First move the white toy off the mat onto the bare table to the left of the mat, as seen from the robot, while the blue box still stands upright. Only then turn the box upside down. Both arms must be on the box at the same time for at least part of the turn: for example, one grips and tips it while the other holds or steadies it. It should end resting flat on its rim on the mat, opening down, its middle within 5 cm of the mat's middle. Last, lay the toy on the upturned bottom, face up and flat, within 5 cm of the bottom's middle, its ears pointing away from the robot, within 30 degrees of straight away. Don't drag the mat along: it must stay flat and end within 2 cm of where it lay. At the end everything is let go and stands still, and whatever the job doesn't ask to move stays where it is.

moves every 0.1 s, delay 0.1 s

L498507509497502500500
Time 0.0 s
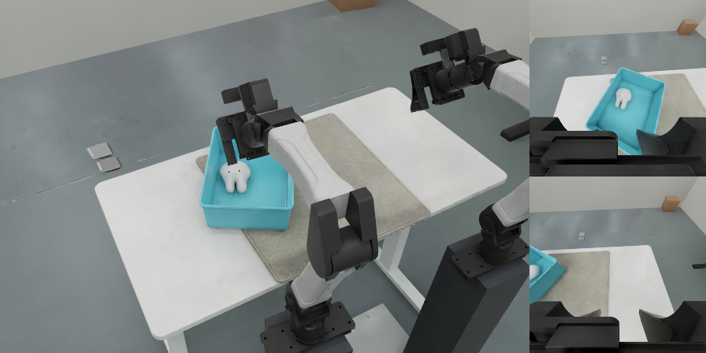C544 R607684508472568568591498541074 L493684455470567568591500541073

L495515517494503500500
L493525527490505500500
L491534531487507501500
L495528524489507501500
L495528523489507502500
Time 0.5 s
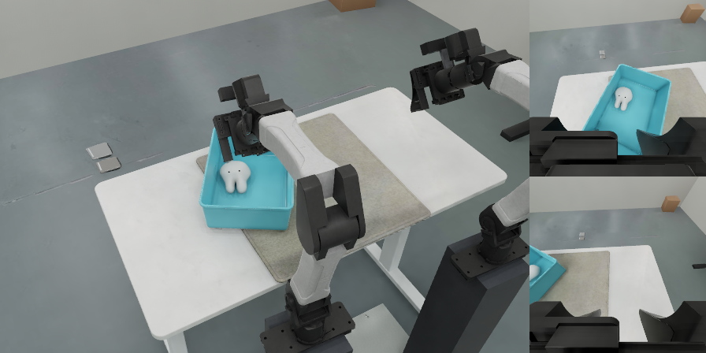C544 R607684508472568568591498541074 L490691463473574562593503537073

L494528523489508503500
L494530524488508503500
L494539521486508502500
L495542517485508502500
L495539514486508502500
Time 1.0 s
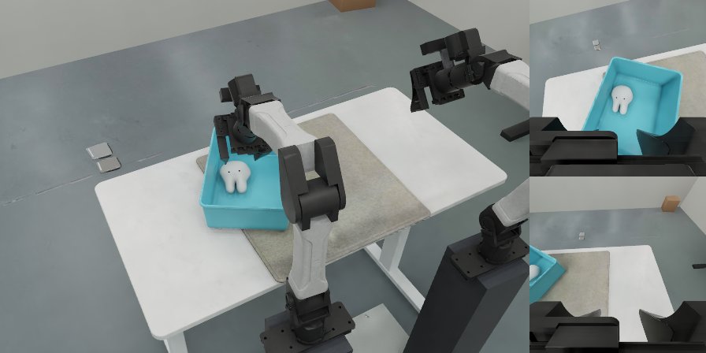C544 R607684508472568568591498541074 L488703472478582553596508528073

L496529509489506502500
L498525504491506502500
L498522502492505502500
L499522502492505502500
L499523502492504501500
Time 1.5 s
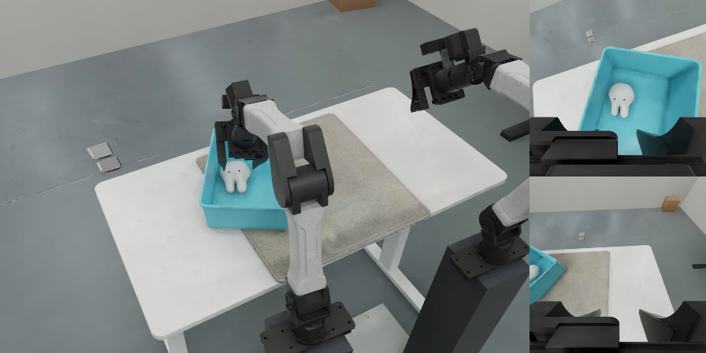C544 R607684508472568568591498541074 L487712476480586546597511521073

L500521501493504501500
L499518501494503501500
L499516501494503501500
L499515502494503501500
L500516502494503501500
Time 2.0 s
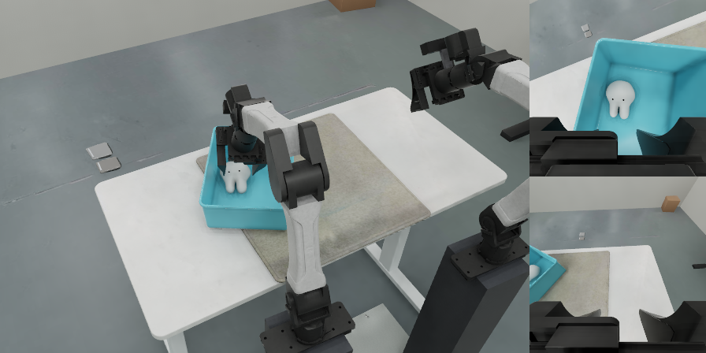C544 R607684508472568568591498541074 L487717477481589542598512517073

L500515500494502501500
L501513498495502501500
L501510497496502501500
L500509497496501501500
L501509497496501501500
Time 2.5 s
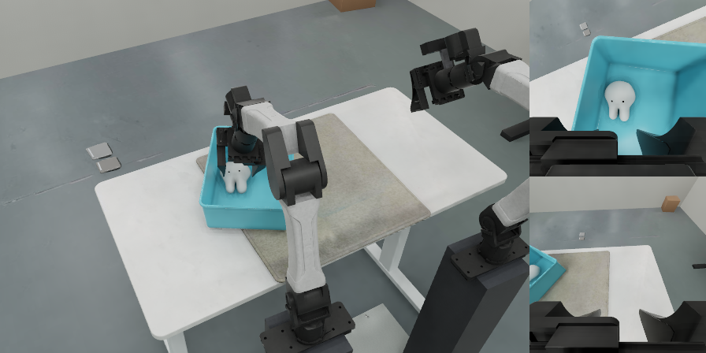C544 R607684508472568568591498541074 L486719478481589541598513515073

L501508497496501501500
L501508497497501500500
L500506497
L500504497
L500503498
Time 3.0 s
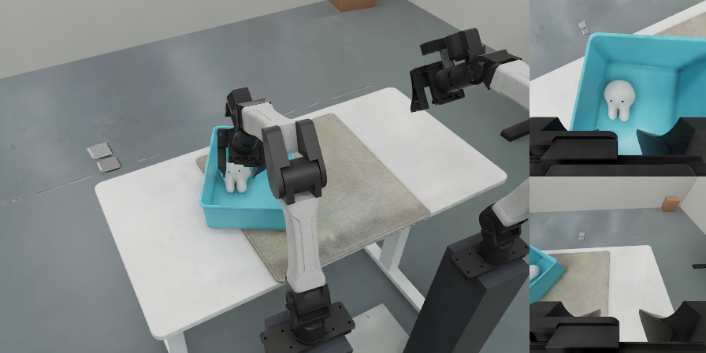C544 R607684508472568568591498541074 L487721478481590539598515514073

L500502498
L500502498
L500501498
L500501498
L501501498
L501501498
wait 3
L498511506
L496520511
L494526515
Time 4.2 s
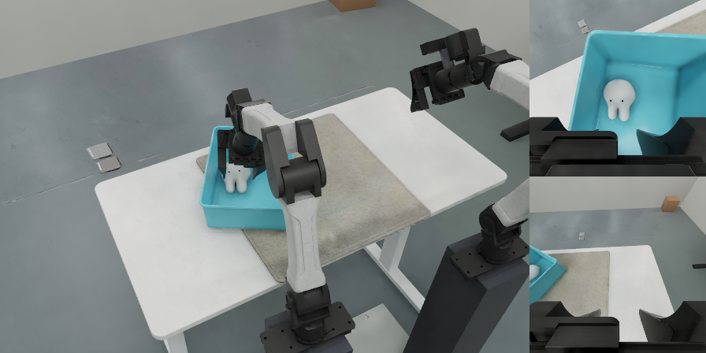C544 R607684508471567568591498541074 L487723478481591538598514514073

L494519516
L494512517504501501500
L494507517505501502500
L494507517505501502500
L495509515505501501500
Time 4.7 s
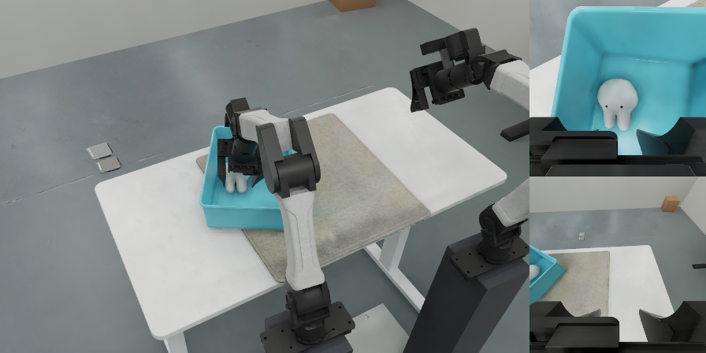C544 R607684508471567568591498541074 L486731480483592534598514513073

L495508513504501501500
L496507512504501501500
L496507511504501501500
L496509510503501501500
L497508509503501501500
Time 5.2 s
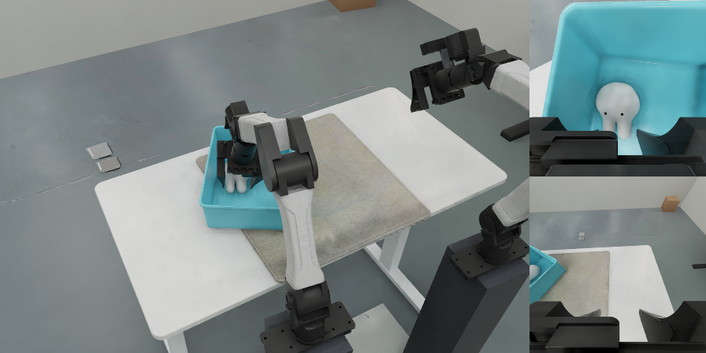C544 R607684508471567568591498541074 L485734482482592536598514512073

L497505508503501500500
L497502507503500500500
L497500507503500500500
L497500507503500501500
L497500507503500500500
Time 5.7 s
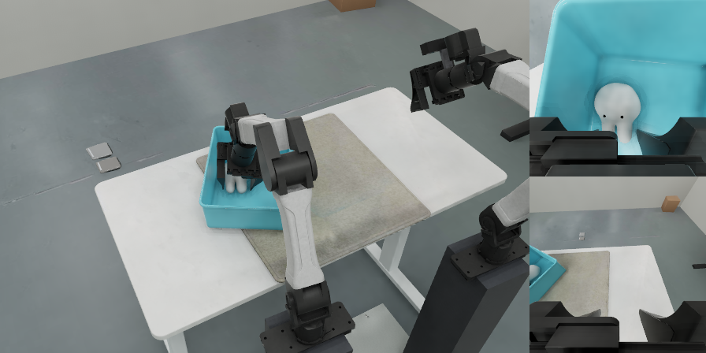C544 R607684508471567568591498541074 L485736482482592536598515512073

L498500506
L498500504
L498500503
L499500502
L499499502
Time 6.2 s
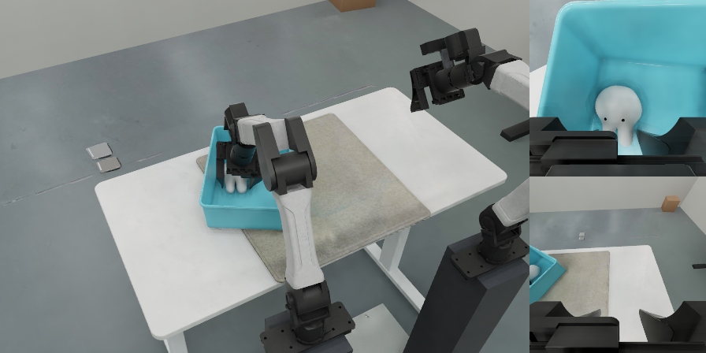C544 R607684508471567568591498541074 L484736483482591537598515512073

L499499502
L499499502
L499499502
L499499502
L499499502
L499499502
L499499502
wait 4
L500499500501500501493
L500499500501500501493
L501499499500500500487
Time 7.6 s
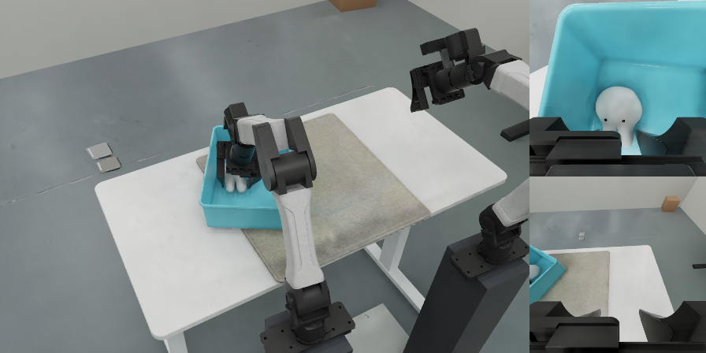C544 R607684508471567568591498541074 L484736484482590538598515513065

L502500496499500500487
L503500495498500499493
L503500495498500499487
L503500495498500499487
L502500495498500499487
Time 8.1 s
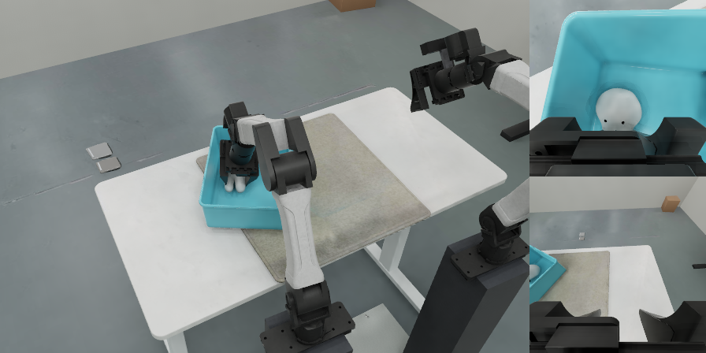C544 R607684508471567568591498541074 L484736485481590539598515513049

L507489490498500499487
L512478485499500499493
L516459481499502500493
L517442479501504500493
L515427485503508500490
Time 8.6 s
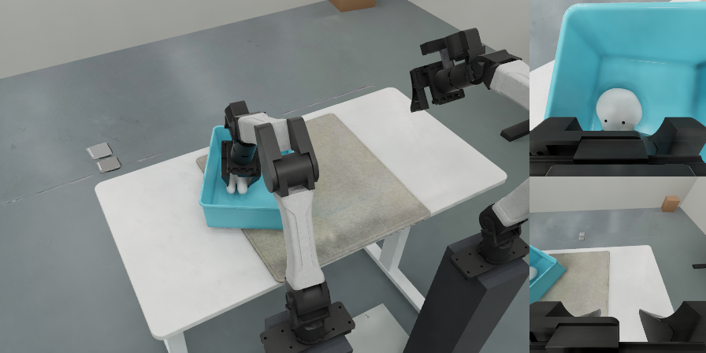C544 R607684508471567568591498541074 L486731480482591536598514512048

L513420489503511500490
L505421485503515500490
L500427475503517500490
L495449461501518499490
L488468454499516499490
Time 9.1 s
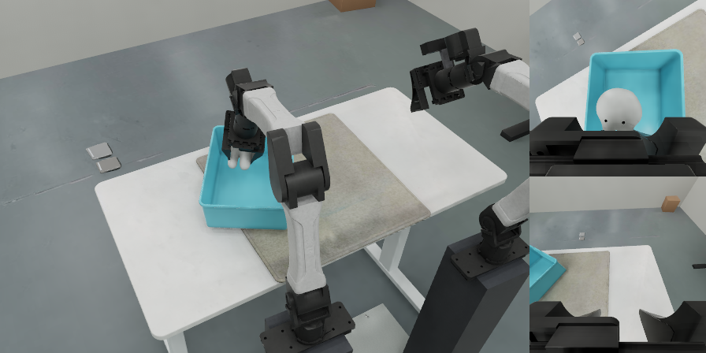C544 R607684508471567568591498541074 L487705475487589543599515499048

L487483459499515499490
L489495459499515499490
L491501460500515498490
L491500460501514499490
L489496461503513500490
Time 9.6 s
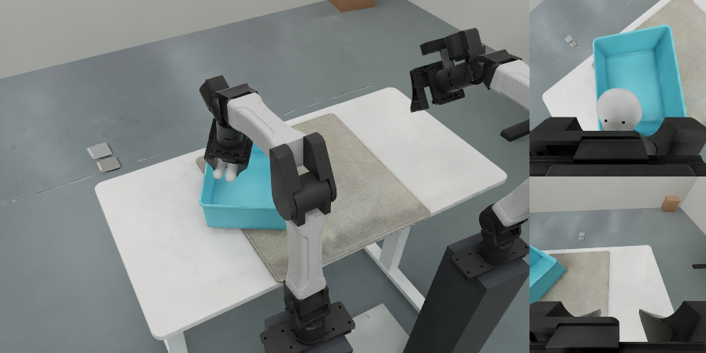C544 R607684508471567568591498541074 L480701458494591542598512486048

L490494462504514501490
L491495461505514501490
L496496473504512501490
L496497473504512501490
L495497471503512501490
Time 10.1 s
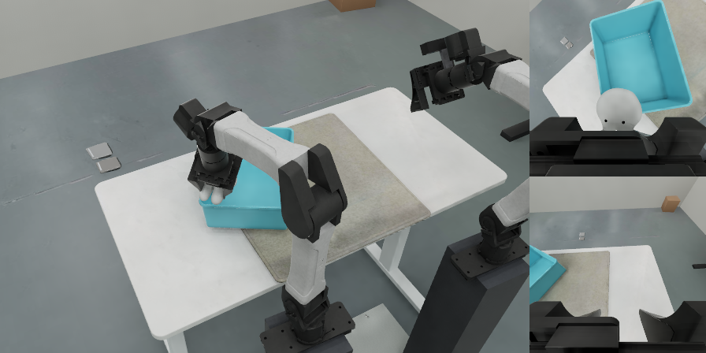C544 R607684508471567568591498541074 L473701442499590544596512477048

L494498464503513500490
L495497469503510501490
L495501472503512501490
L495506472503513501490
L492510467502514501490
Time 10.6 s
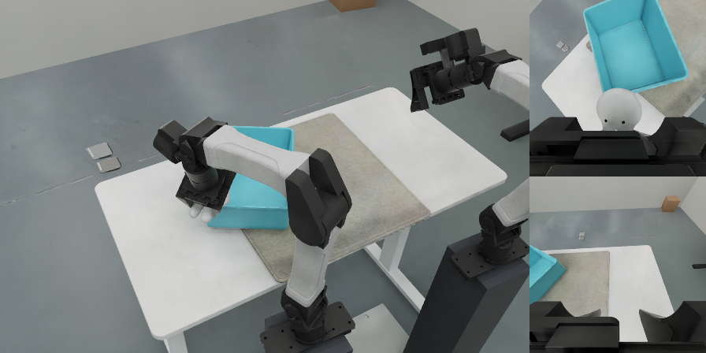C544 R607684508471567568591498541074 L469702429504589545594512468048

L493507474502511502490
L493514483502513502490
L492523490502514502490
L488534490501514501490
L487529492501510502490
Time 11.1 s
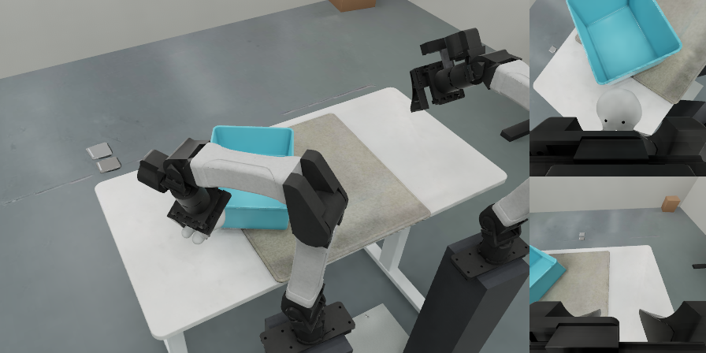C544 R607684508471567568591498541074 L466708419509590543590511457048

L487532499501510504490
L489533505502510505490
L489539506502510505490
L489534506502508504490
L491528506502506505490
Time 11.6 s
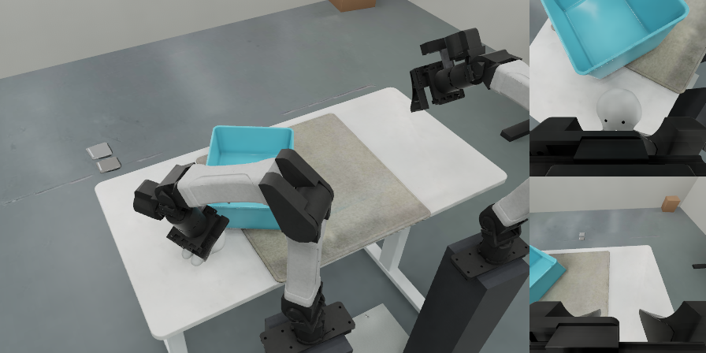C544 R607684508471567568591498541074 L465723416516590540585508448048

L491522505503504506490
L494521504502503506490
L495519504502502505490
L494516504502502504490
L493513504502502504490
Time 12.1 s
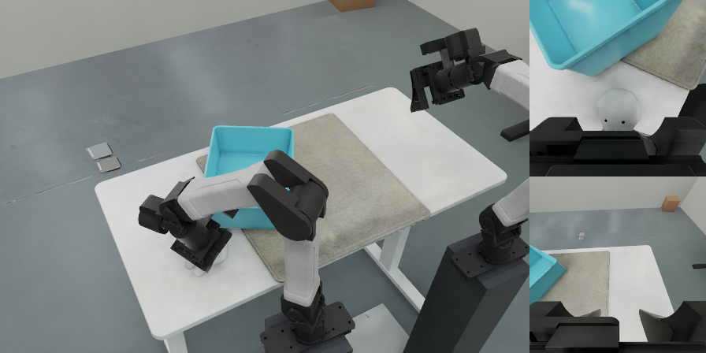C544 R607684508471567568591498541074 L465732416516590540583510445048

L494511504501502504490
L495511504501502504490
L496511503501501503490
L496511502501501503490
L496509502
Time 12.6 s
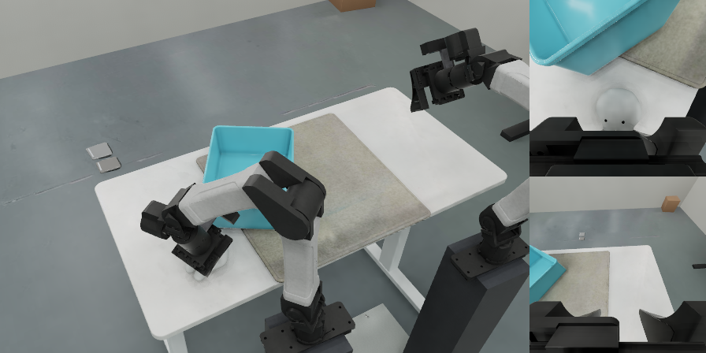C544 R607684508471567568591498541074 L465736416515590541582511444048

L496505503
L495503503
L496502503
L496502502
L497502502
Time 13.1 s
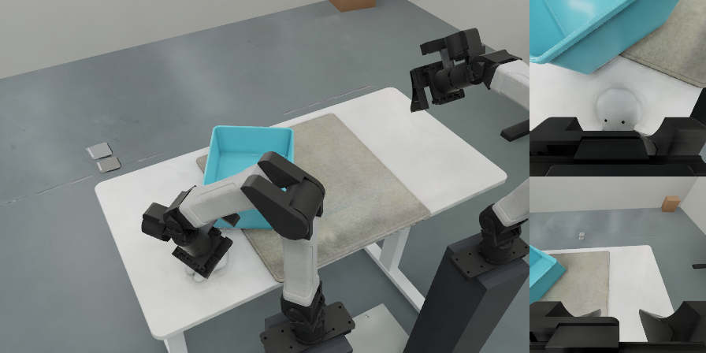C544 R607684508471567568591498541074 L465737416515590541582512444048

L497502501
L498502501
hold
hold
hold
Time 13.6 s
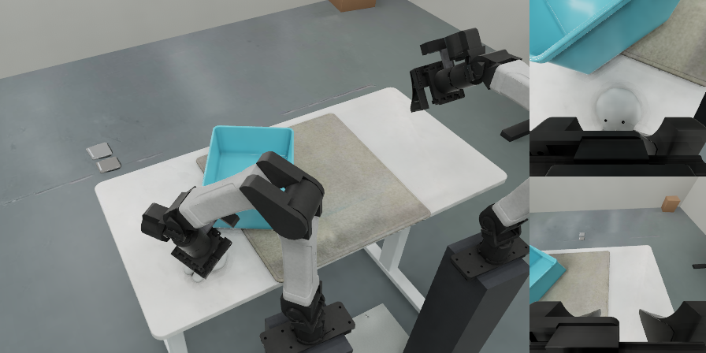C544 R607684508471567568591498541074 L464738416513590541581514444048

hold
hold
L501500499499500499527
L501500499499500500527
L501499499499500500521
hold
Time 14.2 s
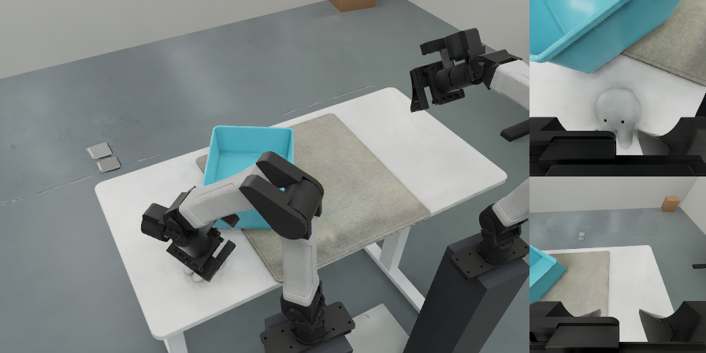C544 R607684508471567568591498541074 L464738416513590541581514444075

L505486495
L509473491
L511453489501499500500
L509437489502497500500
L507425493503494500500
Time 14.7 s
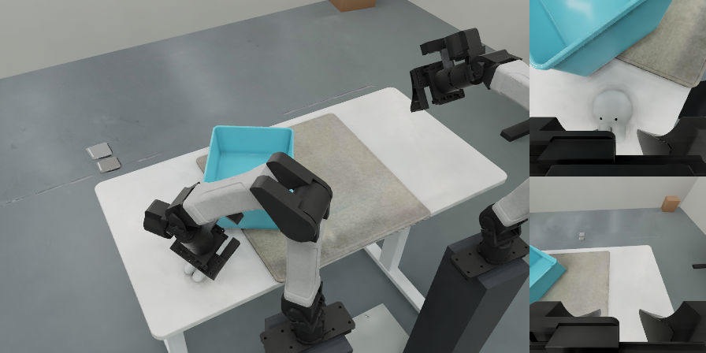C544 R607684508471567568591498541074 L467732415514590540581512443075

L510422495503492498500
L521430510503490495500
L529438524503487493500
L534458535503488492500
L533473538503488492500
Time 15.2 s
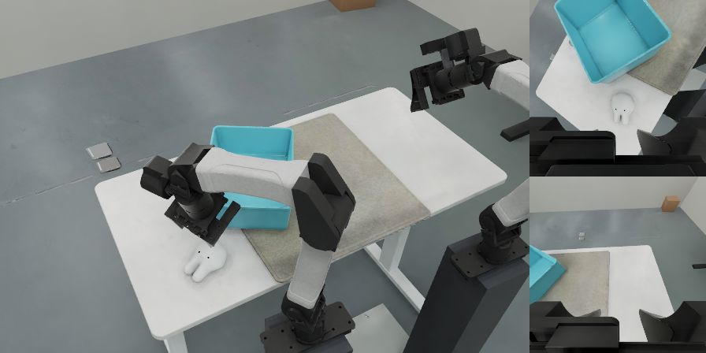C544 R607684508471567568591498541074 L468705419508589544585517450075

L528482536503486493500
L516486524503487495500
L512486527504488499500
L512486531504488501500
L516487538504489502500
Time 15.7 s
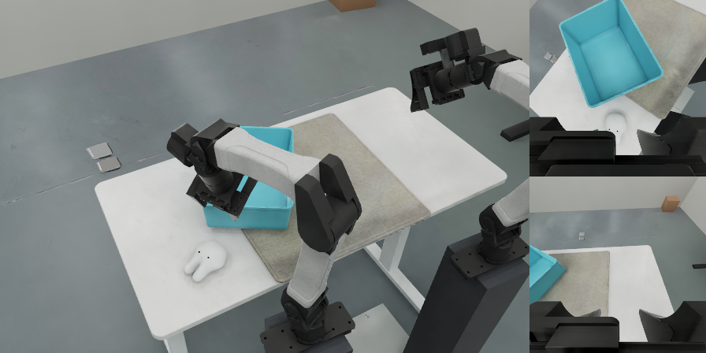C544 R607684508471567568591498541074 L479702431512589544590509457075

L513487532505491502500
L511488530505489502500
L512489531505488502500
L518490536505488502500
L516490531505491501500
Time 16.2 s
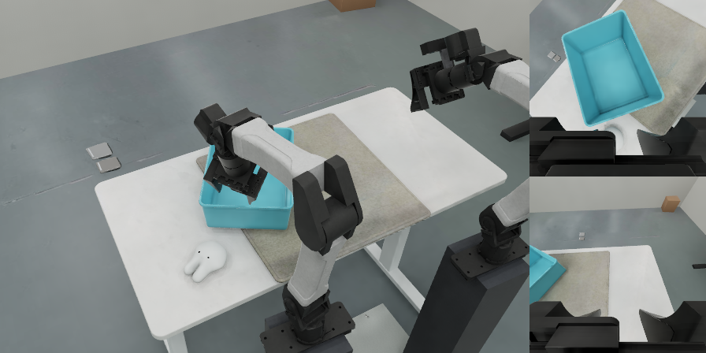C544 R607684508471567568591498541074 L488701443509588546592510462075

L514492530505489500500
L514493532505489500500
L519494538505489500500
L517493534505491500500
L516491534506490500500
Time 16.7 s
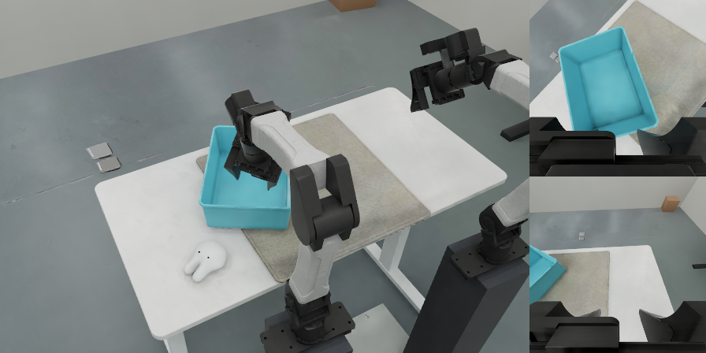C544 R607684508471567568591498541074 L498702454507588547594510468075

L516490535506489500500
L520491540506489500500
L517491534505491500500
L517494534505490499500
L517495534505489499500
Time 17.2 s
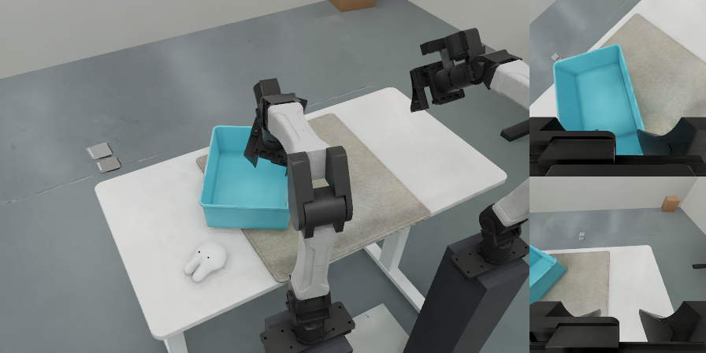C544 R607684508471567568591498541074 L508702465504587549596511473075

L521497539506488499500
L518496534506491499500
L516503533506490499500
L512510532506489499500
L512517534507489499500
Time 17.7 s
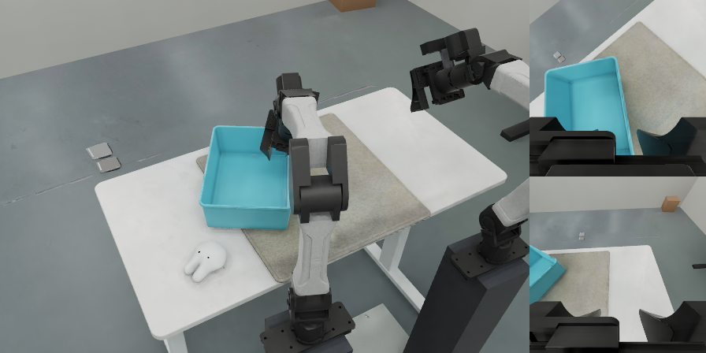C544 R607684508471567568591498541074 L516705474501587550597510480075

L512516531506491499500
L509517521506492498500
L503519512505492498500
L500520506504493499500
L500518505504494499500
